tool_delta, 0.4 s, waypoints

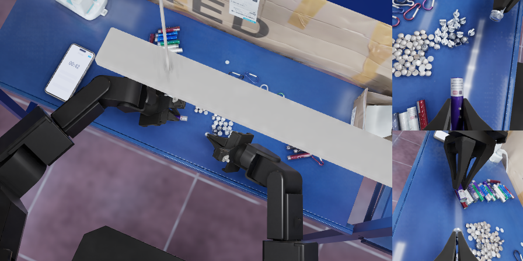R 52 1280 295, -74 39 54, 37 -44 82, 2. L -41 1302 355, 62 78 -11, -15 -2 -99, 12. Camera 1387, 1 97 24, 100 -1 0

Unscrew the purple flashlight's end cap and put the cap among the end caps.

R473518498500475521498 L479488509513496485488
